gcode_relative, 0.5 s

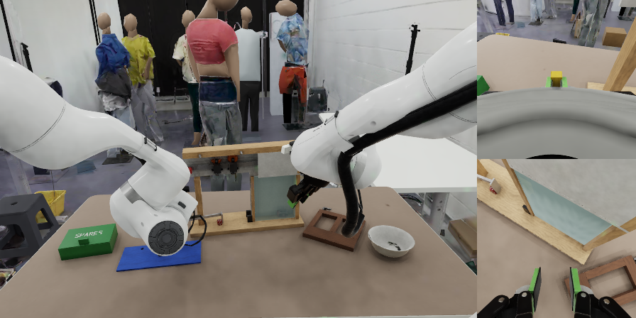R 525 -183 128, 43 33 -84, 60 -80 -1, 40. L 544 204 92, 90 23 -37, 25 -97 0, 16. Camera -268 -27 581, 93 1 -37, -1 -100 -4

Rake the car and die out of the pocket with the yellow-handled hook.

T1 G91 G1 X0.0 Y0.0 Z0.0 A0.0 B0.0 C0.0 S39.7
T2 G91 G1 X-2.2 Y10.9 Z0.0 A0.0 B0.0 C0.0 S0.2
